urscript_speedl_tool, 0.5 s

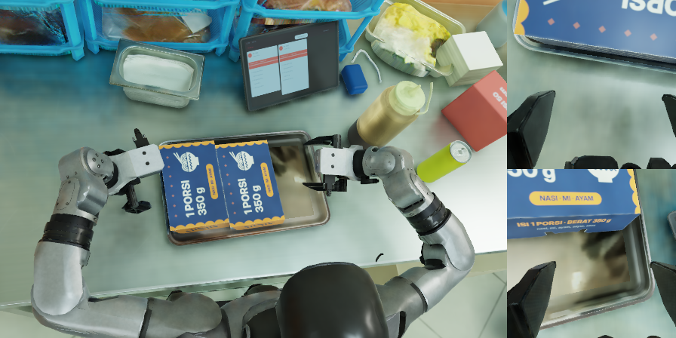R 277 754 329, -59 77 25, -4 -33 94, 72. L -38 792 274, 49 86 16, 32 -1 -95, 81. Camera 849, 20 91 37, 98 -22 0

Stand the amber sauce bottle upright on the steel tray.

speedl(in_tool([-0.012, 0.064, -0.146, -0.39, 0.19, 0.48]), a=5) # right
rq_move(1) # right
speedl(in_tool([0.003, -0.007, -0.078, 0.15, 0.01, -0.24]), a=5) # left
rq_move(1) # left
